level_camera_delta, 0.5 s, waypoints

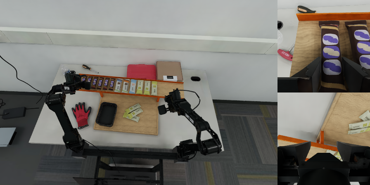R 235 960 440, -12 91 41, -96 0 -27, 64. L -438 1030 684, 6 71 70, 100 1 -10, 28. Camera 1213, 2 86 50, 100 -3 0

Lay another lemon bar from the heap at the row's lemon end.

R500500500500500500501 L500500500500500500515
